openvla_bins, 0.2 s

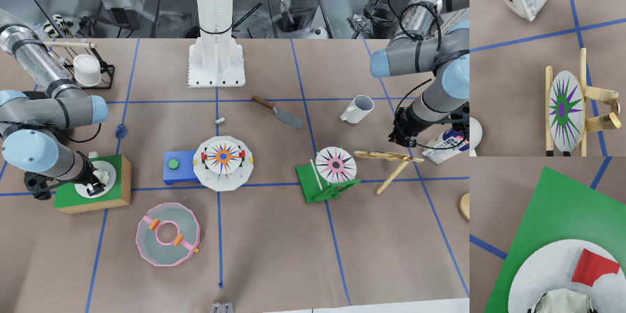R -441 71 730, -14 28 95, -52 -84 17, 55. L 516 -62 733, 15 34 93, -11 94 -32, 12. Camera 823, 4 -41 -91

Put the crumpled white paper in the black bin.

128 125 120 128 128 128 43 128 128 128 128 128 128 37
